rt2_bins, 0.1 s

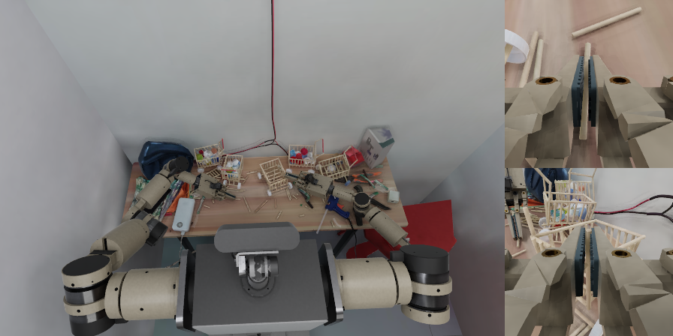R 504 -157 134, 52 82 -24, 85 -52 7, 4. L 472 95 20, -10 -75 -66, -99 14 0, 3. Camera -147 7 1267, 52 -1 -85, -4 -100 -2

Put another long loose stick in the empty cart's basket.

0 128 128 128 128 128 128 249 128 128 131 127 130 128 254
